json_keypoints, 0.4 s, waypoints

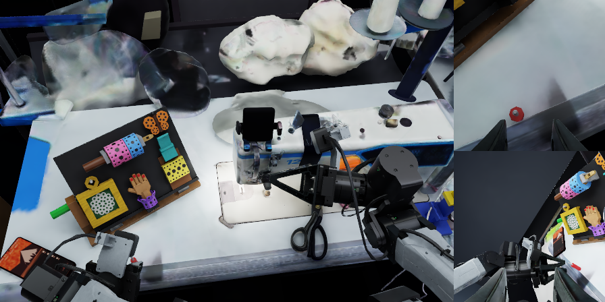R 227 -23 266, 28 96 1, 54 -15 -83, 36. L 180 274 63, 64 -28 -71, -37 -93 3, 33. Camera -95 109 820, 58 -7 -81, -13 -99 0
{"right": {"points": [193.5, -138.2, 265.4, 211.5, -18.7, 289.3, 241.7, -27.0, 243.4]}, "left": {"points": [103.2, 307.0, 148.4, 170.5, 249.1, 63.5, 190.2, 298.0, 62.1]}}

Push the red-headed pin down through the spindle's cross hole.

{"right": {"points": [193.3, -138.2, 265.4, 211.0, -18.7, 289.7, 241.8, -27.1, 243.2]}, "left": {"points": [117.7, 306.5, 134.4, 187.3, 251.5, 49.5, 205.6, 299.7, 49.0]}}
